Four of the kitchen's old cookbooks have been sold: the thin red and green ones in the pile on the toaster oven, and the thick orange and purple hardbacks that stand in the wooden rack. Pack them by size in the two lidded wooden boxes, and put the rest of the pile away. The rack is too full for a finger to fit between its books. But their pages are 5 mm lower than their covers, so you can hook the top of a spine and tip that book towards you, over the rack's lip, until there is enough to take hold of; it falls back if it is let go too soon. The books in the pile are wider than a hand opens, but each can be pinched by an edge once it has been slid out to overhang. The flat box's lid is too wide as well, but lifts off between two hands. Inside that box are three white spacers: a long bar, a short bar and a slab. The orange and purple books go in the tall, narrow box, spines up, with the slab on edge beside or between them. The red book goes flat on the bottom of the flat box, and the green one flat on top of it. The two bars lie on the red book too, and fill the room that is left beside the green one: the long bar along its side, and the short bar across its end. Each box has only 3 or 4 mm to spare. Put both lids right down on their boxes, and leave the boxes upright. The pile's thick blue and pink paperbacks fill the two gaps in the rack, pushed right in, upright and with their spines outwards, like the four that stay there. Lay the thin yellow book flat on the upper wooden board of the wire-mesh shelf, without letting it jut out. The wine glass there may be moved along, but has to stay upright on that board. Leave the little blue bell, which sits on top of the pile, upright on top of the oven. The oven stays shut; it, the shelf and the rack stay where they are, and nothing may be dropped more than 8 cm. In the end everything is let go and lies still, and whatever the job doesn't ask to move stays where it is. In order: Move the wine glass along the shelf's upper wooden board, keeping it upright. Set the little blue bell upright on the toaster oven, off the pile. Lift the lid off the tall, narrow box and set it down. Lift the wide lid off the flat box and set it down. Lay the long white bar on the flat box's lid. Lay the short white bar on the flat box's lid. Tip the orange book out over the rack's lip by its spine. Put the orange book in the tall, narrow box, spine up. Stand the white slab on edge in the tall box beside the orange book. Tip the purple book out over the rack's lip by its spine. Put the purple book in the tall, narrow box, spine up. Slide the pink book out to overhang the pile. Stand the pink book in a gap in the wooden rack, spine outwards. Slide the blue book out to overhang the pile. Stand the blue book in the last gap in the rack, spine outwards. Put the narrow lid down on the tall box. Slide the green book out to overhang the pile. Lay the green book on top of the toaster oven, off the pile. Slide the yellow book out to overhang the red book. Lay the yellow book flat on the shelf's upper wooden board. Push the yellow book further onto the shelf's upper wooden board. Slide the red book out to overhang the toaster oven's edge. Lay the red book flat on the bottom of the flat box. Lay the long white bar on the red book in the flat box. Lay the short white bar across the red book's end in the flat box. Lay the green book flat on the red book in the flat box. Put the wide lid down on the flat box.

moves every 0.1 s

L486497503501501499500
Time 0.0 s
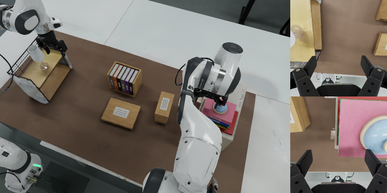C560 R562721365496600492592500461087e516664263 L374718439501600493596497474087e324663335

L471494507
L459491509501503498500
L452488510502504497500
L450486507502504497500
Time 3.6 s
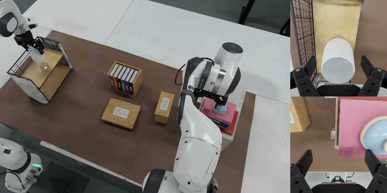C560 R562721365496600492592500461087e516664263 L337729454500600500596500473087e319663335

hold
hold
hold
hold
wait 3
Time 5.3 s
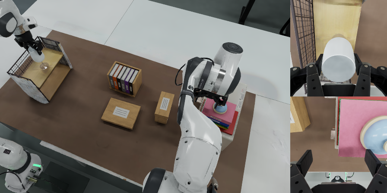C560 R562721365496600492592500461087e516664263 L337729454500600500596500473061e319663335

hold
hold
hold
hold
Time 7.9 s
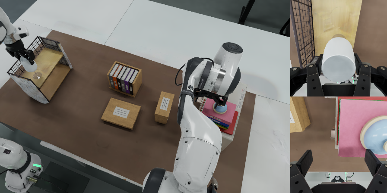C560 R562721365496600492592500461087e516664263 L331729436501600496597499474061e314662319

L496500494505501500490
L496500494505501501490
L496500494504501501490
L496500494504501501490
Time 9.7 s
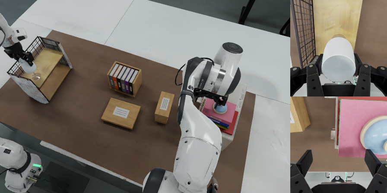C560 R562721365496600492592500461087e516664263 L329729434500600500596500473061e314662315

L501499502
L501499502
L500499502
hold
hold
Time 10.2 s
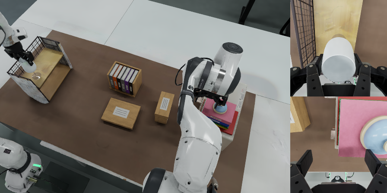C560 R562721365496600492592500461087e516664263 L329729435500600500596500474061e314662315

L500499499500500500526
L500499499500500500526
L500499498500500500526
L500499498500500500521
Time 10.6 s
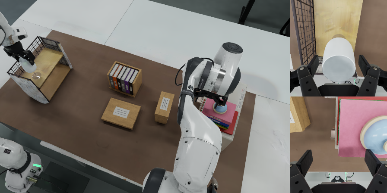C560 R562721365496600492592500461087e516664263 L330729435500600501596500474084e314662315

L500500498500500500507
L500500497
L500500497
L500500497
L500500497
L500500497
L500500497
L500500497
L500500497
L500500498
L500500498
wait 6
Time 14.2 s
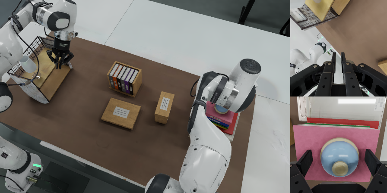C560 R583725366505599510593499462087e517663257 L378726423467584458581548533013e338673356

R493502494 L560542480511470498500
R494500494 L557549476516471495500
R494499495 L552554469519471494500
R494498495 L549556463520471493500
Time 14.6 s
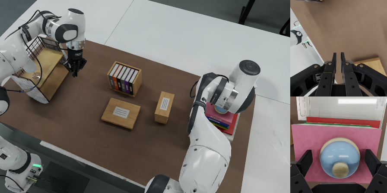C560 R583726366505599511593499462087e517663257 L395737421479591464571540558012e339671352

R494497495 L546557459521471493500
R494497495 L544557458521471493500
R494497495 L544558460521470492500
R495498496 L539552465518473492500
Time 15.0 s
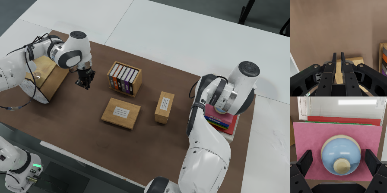C560 R582726365505599512592500462087e516662255 L412756410493599486552516584012e334665337

R497499498 L533545471515477493500
L524533480511482495500
R501502501 L518525488509485497500
R502502502 L512516495506489498500
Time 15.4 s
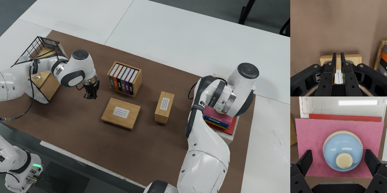C560 R581725364506599513592500461087e515662253 L420766402499600497538503593012e332664331

R502501502 L509511498505492498500
R502500502 L505506500503494498500
R502500502 L503503501502496499500
R502500502 L502501501501497499500
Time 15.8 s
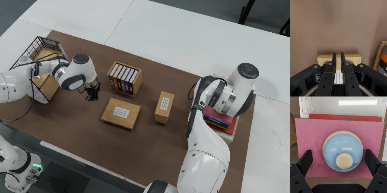C560 R581726364506599513592500461087e515662253 L421768402500600499534501594012e332664331

R502500502 L502500501501497499500
R502500502 L503500501501497499500
R502500502 L502501501501497499500
R502500502 L502501501
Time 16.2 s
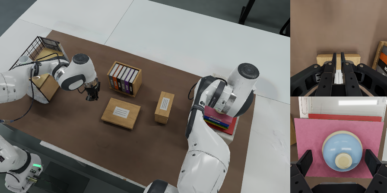C560 R581726364506599513592500461087e515662253 L421768402500600500533500594012e332664331

R502500503
R501500503
R501500503
R501500502
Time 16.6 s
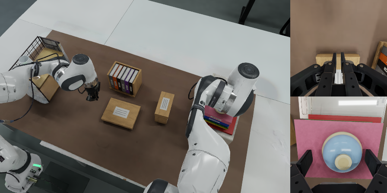C560 R581726364506599513592500461087e515662253 L421768402501600500532499595012e332664331

hold
hold
hold
hold
hold
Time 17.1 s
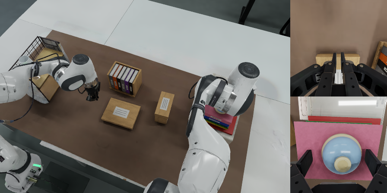C560 R582726365506599513592500461087e516662254 L421768402501600500532499595012e332664331

R499500499500500500460
R499500499500500500460
R499500499500500500460
R499500499500500500460
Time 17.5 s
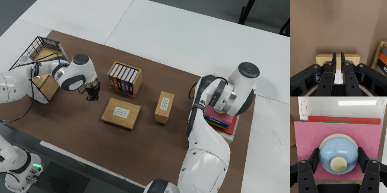C560 R582726365506599513592500461065e516662254 L421768402501600500532499595012e332664331

R499500499500500500460
R499500498500500500460
R499500498500500500460
hold
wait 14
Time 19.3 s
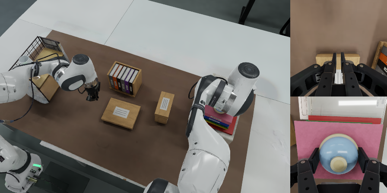C560 R581726365506599513592500461066e515662254 L421768402501600500532499595012e332664331

hold
hold
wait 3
R503488504
R504476507499499500490
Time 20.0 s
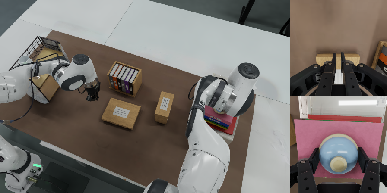C560 R581726364505599513592500461066e515662253 L421768402501600500532499595012e332664331

R512474519498498500490
R521476532497497500490
R527485541497497500490
R533495551496496500490
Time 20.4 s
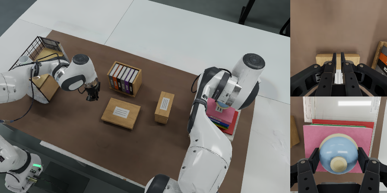C560 R584717368506599512593499462066e518663259 L421768402501600500532499595012e332664331

R537500556495496501490
R537501555495496501490
R539506554496496501490
R541511552497496500490
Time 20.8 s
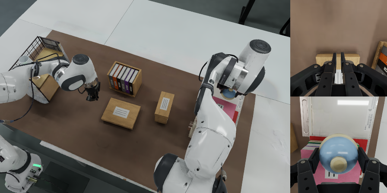C560 R592717379505600508593498464066e525669274 L421768402501600500532499595012e332664331

R534511542498497500490
R532520535500498500490
R531528529
R525526522
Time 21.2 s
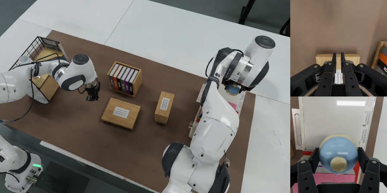C560 R600723387504600507593499464066e532676284 L421768402501600500532499595012e332664331

R525532517502500499490
R525537515504501499490
R524541512504501499490
R517534508503500499490
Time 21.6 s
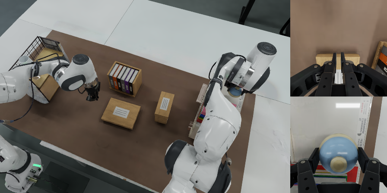C560 R606732389505599509593499462066e534678286 L421768402501600500532499595012e332664331

R514532506503500500490
R511528507
R510526506503500499490
R509524506
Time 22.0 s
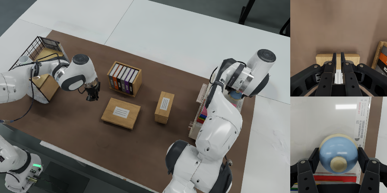C560 R610739389505599511592500461066e534678286 L421768402501600500532499595012e332664331

R507521505
R505518505
R503515505
R503514505
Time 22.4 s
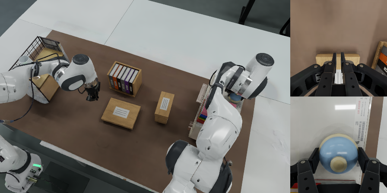C560 R610744389505599511592499460066e534678286 L421768402501600500532499595012e332664331

R503514506
R502514506
R502512506
R502509506
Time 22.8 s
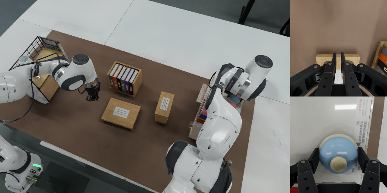C560 R611746389505599511592499460066e534678286 L421768402501600500532499595012e332664331

R502506506
R502505506
R502504506
R502504505
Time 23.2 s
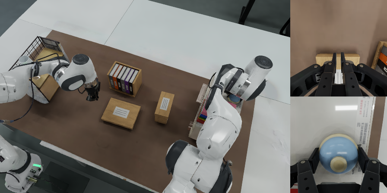C560 R611747389505599512592500461066e534678286 L421768402501600500532499595012e332664331

R502504504
R501503503
R501502503
R500502503
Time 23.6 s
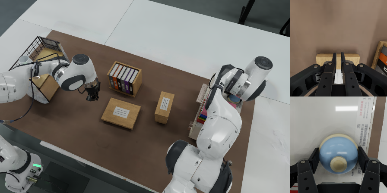C560 R611747389505599513592500461066e535679286 L421768402501600500532499595012e332664331

R500501503
R500500502
R501499502
hold
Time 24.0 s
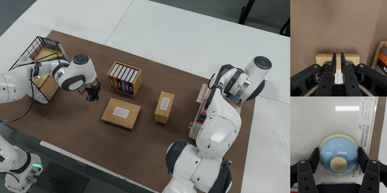C560 R611748390506599512592499462066e534679286 L421768402501600500532499595012e332664331

hold
hold
hold
hold
hold
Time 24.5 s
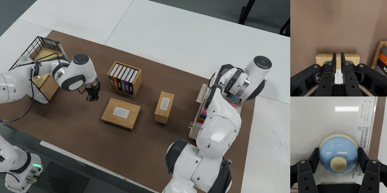C560 R611748390506599513592499462066e535679287 L421768402501600500532499595012e332664331

hold
hold
R499500498
R499500498
R499500498500500501522
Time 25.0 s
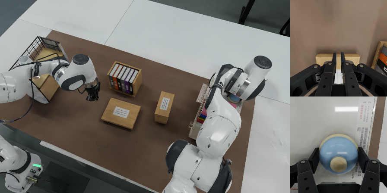C560 R611748391506599513592499462066e535679287 L421768402501600500532499595012e332664331

R499500498500500501522
R499500498500500501522
R499500498500500501515
hold
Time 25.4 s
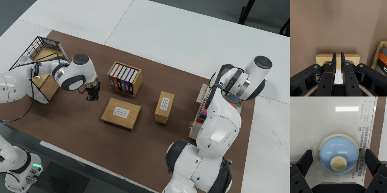C560 R611748390505599513592500461087e535679287 L421768402501600500532499595012e332664331

hold
hold
hold
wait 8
R499482500
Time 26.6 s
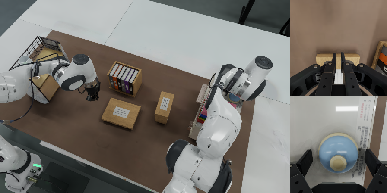C560 R611748390505599513592500461087e535679287 L421768402501600500532499595012e332664331

R500465500
R493455501499500499500
R486453502498499498500
R472467505496499497500
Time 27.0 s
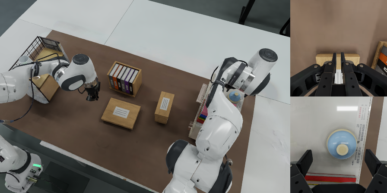C560 R609737390504599513593501463087e535679286 L421768402501600500532499595012e332664331

R463480506495499495500
R460491506493500494500
R456497505492500493500
R455500503492500493500
